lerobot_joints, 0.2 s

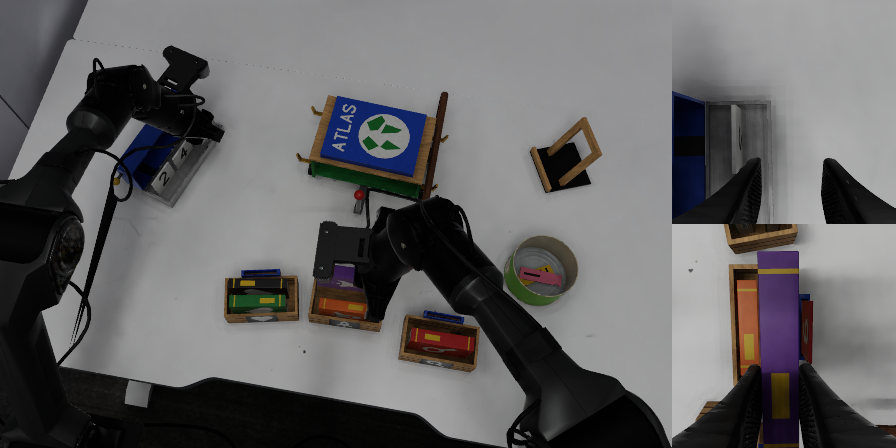R joints 39 105 -82 11 61 -59, 287 -26 152, 3 26 -97, 100 6 5, 17. L joints 1 122 -95 -16 48 28, 504 273 95, 35 -19 -92, -31 -95 8, 32. Camera 30 -37 944, 38 7 -92, 19 -98 0
{"right_j1.pos": 38.9, "right_j2.pos": 105.1, "right_j3.pos": -82.2, "right_j4.pos": 10.6, "right_j5.pos": 61.1, "right_j6.pos": -58.9, "right_grip.pos": 17, "left_j1.pos": 1.2, "left_j2.pos": 121.6, "left_j3.pos": -95.2, "left_j4.pos": -16.1, "left_j5.pos": 47.5, "left_j6.pos": 28.1, "left_grip.pos": 32}

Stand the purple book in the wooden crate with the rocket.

{"right_j1.pos": 39.3, "right_j2.pos": 107.1, "right_j3.pos": -82.5, "right_j4.pos": 9.7, "right_j5.pos": 60.4, "right_j6.pos": -58.2, "right_grip.pos": 0, "left_j1.pos": 2.3, "left_j2.pos": 123.0, "left_j3.pos": -96.2, "left_j4.pos": -13.8, "left_j5.pos": 45.9, "left_j6.pos": 27.0, "left_grip.pos": 24}
